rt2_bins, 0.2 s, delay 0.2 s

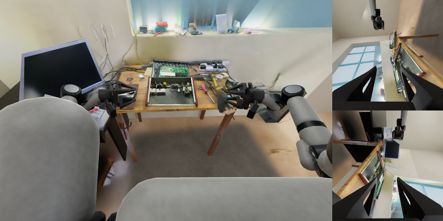R 523 -207 184, 26 95 -17, -1 18 98, 48. L 524 205 189, 25 -95 -16, 1 17 -99, 59. Base. Camera 65 62 560, 70 0 -72, 0 -100 0

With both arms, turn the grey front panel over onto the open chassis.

0 128 128 128 128 128 128 114 128 128 128 128 128 128 85 136 129 128
